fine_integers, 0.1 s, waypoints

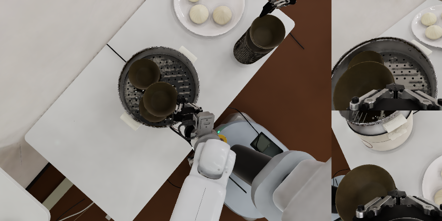R 499 -340 306, 5 54 -84, 88 -43 -22, 3. L 516 55 307, 58 -29 -76, -62 -76 -19, 3. Camera 482 159 1201, 4 -5 -100, -73 -68 0
49914,-33967,30632,-22822,-13266,-4519,301,51566,5488,30655,26919,-10656,10606,298

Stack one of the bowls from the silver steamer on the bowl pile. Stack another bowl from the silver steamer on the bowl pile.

49327,-34882,26952,-22623,-13549,-4347,0,49872,1391,31603,25779,-12265,10561,0
